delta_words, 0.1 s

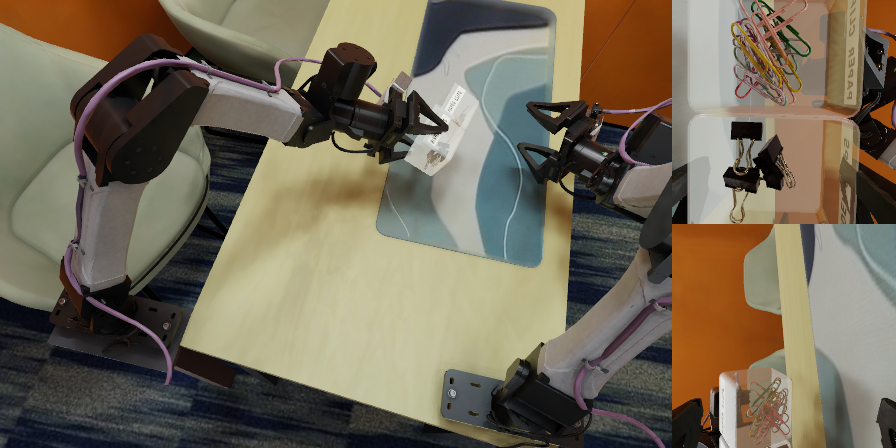R 336 597 474, -62 23 75, 19 97 -14, 90. L 155 583 442, 94 33 -6, 33 -94 -8, 69. Camera 707, 0 90 44, 100 0 0

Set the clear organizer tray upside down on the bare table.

R left 9 up 5 away 11 tipaway 6 ccw 1 tipleft 8 L right 45 down 4 away 9 tipnear 6 ccw 1 tipright 18 close 7
